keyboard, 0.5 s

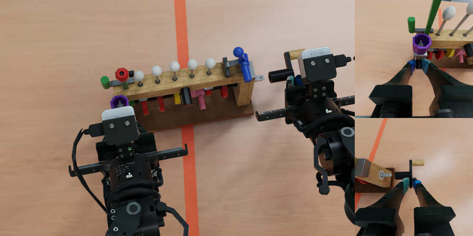R 187 846 322, -16 65 75, 98 1 19, 6. L -79 822 242, -15 56 81, 98 0 19, 12. Camera 918, 0 95 30, 100 0 0

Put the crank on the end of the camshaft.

R> a8 f1 s1 i1 x6 L> a3 x12
